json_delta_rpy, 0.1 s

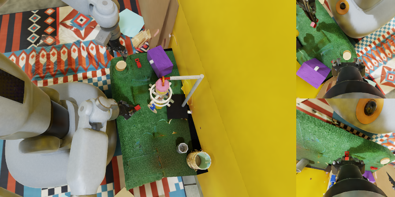R 402 3 33, 46 20 -86, -40 92 0, 19. L 369 289 73, 0 0 -100, -81 59 0, 69. Camera 422 -247 848, 7 34 -94, 98 -19 0

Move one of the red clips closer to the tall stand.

{"right": {"position": {"x": -0.3, "y": -0.4, "z": -4.3}, "grip": 0.06}, "left": {"grip": 0.70}}
